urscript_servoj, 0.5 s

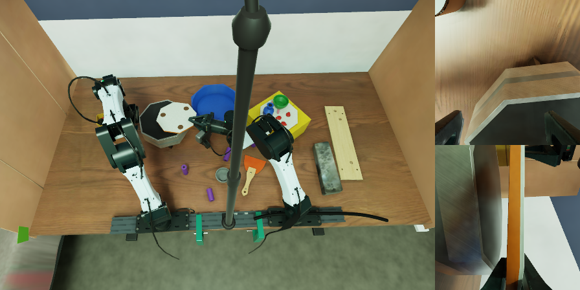R joints 35 131 62 69 -39 -85, 397 135 122, 35 94 -4, 9 1 100, 8. L joints 19 114 102 -78 6 -74, 361 367 141, 0 -9 -100, 100 8 0, 62. Camera -189 46 992, 47 -1 -88, -4 -100 0
servoj([0.6098, 2.2897, 1.0822, 1.1991, -0.6754, -1.4836]) # right
rq_move(233) # right
servoj([0.3300, 1.9943, 1.7780, -1.3683, 0.0989, -1.2914]) # left
rq_move(97) # left

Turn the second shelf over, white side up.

servoj([0.6071, 2.3565, 1.0923, 1.2645, -0.6776, -1.5551]) # right
rq_move(255) # right
